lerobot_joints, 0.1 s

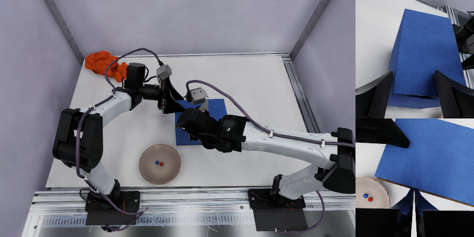R joints 67 85 71 -38 38 37, 221 1 191, 75 22 -62, 28 -96 0, 0. L joints -17 98 63 0 71 13, 320 41 187, -2 -99 -17, -93 -4 36, 65. Camera -137 47 855, 50 1 -86, -1 -100 -2
{"right_j1.pos": 67.0, "right_j2.pos": 85.1, "right_j3.pos": 71.0, "right_j4.pos": -38.0, "right_j5.pos": 37.7, "right_j6.pos": 37.1, "right_grip.pos": 0, "left_j1.pos": -17.0, "left_j2.pos": 98.0, "left_j3.pos": 62.6, "left_j4.pos": -0.1, "left_j5.pos": 71.2, "left_j6.pos": 12.5, "left_grip.pos": 77}

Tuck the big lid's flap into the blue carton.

{"right_j1.pos": 66.7, "right_j2.pos": 85.4, "right_j3.pos": 71.3, "right_j4.pos": -37.8, "right_j5.pos": 37.7, "right_j6.pos": 37.0, "right_grip.pos": 0, "left_j1.pos": -17.5, "left_j2.pos": 97.8, "left_j3.pos": 62.9, "left_j4.pos": -0.1, "left_j5.pos": 69.7, "left_j6.pos": 11.8, "left_grip.pos": 77}
